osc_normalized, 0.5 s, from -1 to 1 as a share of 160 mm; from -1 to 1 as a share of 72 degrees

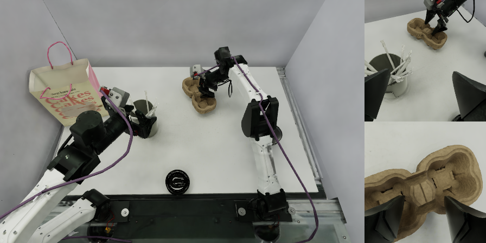R 530 -89 88, 13 68 -72, 97 5 23, 63. L 262 138 291, 83 -53 -16, -52 -84 15, 95. Camera -112 10 854, 52 -1 -86, 0 -100 1

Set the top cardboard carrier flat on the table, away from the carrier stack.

[0.004, 0.003, -0.037, -0.004, 0.003, 0.002, -0.33, 0.000, 0.000, 0.000, 0.000, 0.000, 0.000, -0.99]
